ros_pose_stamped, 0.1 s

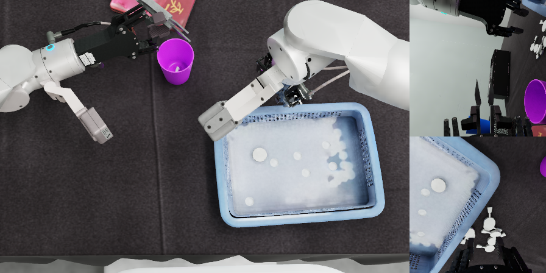R 411 -122 93, 15 0 -99, 79 60 12, 34. L 494 65 150, 36 -93 7, -12 -12 -99, 26. Camera 132 8 846, 25 -2 -97, 0 -100 2
right_pose: {position: {x: 0.4113, y: -0.1218, z: 0.0933}, orientation: {x: 0.445, y: 0.892, z: 0.033, w: 0.068}}
right_gripper: {position: 0.0340}
left_pose: {position: {x: 0.4940, y: 0.0654, z: 0.1500}, orientation: {x: -0.176, y: 0.658, z: -0.728, w: 0.075}}
left_gripper: {position: 0.0265}

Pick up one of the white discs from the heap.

right_pose: {position: {x: 0.4261, y: -0.1228, z: 0.0790}, orientation: {x: 0.450, y: 0.890, z: 0.027, w: 0.064}}
right_gripper: {position: 0.0332}
left_pose: {position: {x: 0.4940, y: 0.0653, z: 0.1500}, orientation: {x: -0.176, y: 0.658, z: -0.729, w: 0.076}}
left_gripper: {position: 0.0249}
